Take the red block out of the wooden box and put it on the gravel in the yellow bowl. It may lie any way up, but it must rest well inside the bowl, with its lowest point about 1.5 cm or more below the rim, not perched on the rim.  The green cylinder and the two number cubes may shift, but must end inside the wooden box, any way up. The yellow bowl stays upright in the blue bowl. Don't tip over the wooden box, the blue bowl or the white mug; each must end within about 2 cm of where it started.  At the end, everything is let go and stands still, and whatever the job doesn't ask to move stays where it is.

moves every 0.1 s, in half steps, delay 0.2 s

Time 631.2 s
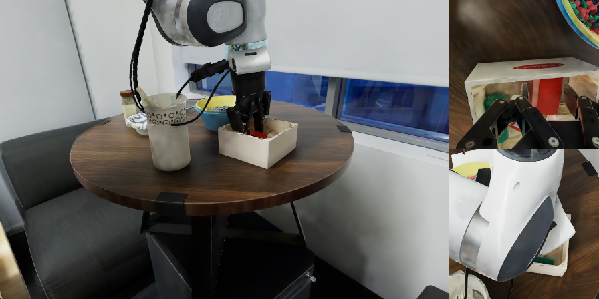C525 R516564398510599511565486574040e425442332

R500502500500500502469
R500502500500500502469
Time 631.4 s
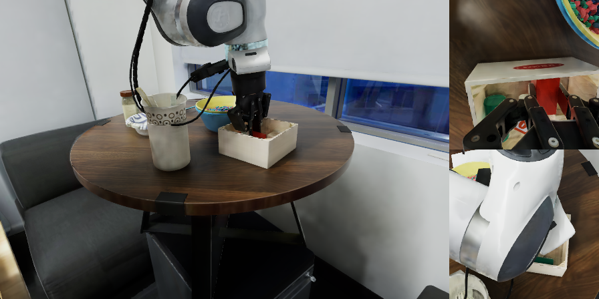C525 R516564398510599511565486574032e425442332

R500502500500500502469
hold
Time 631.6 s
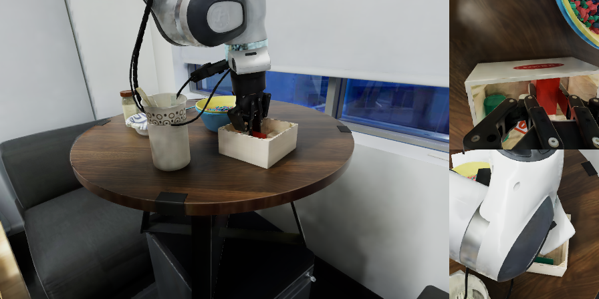C525 R516564398510599511565486574032e425442332

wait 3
R500488500
R502474500
R504442497
R506410497
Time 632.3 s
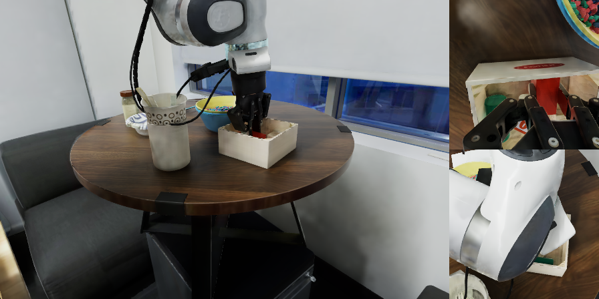C525 R515564398508599510566487574031e425441332

R503376495
R501356496
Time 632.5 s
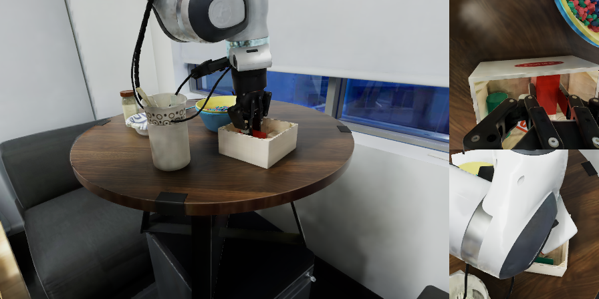C525 R516560397508599510567488574031e423440332

R500388498
R500430500
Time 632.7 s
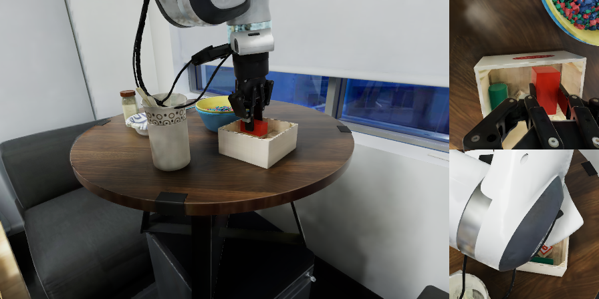C525 R516551397508599510567488573031e420438330

R500472500
R502494502
